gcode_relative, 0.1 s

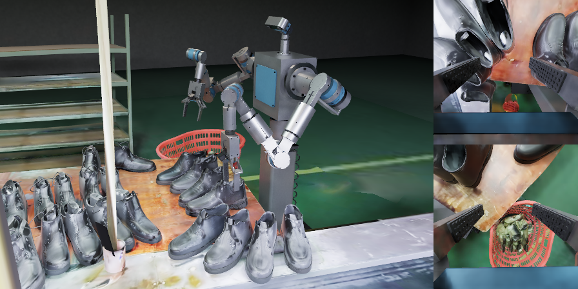R 335 -416 244, 21 3 -98, 57 -81 10, 92. L 415 376 204, -4 -1 -100, 1 -100 0, 92. Camera 956 1671 887, -33 -88 -34, -94 35 0

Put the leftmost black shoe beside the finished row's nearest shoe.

T2 G91 G1 X-1.6 Y-22.3 Z-4.0 A0.1 B2.6 C1.1 S92.0
